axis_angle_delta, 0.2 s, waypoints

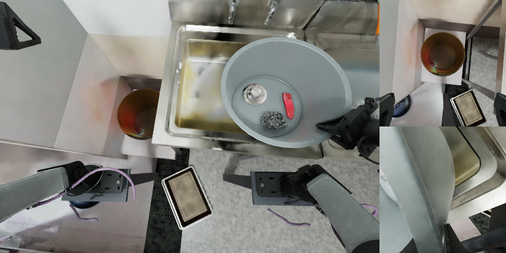R 154 -355 301, 33 30 -89, -66 -61 -45, 12. L 280 357 462, 48 -1 -88, 2 -100 2, 90. Camera 38 -4 712, 27 1 -96, 2 -100 -1

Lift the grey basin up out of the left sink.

right position: 0.8 2.2 1.0; rotation: 0.55 -0.51 -0.66 6.9; gripper: 0.0
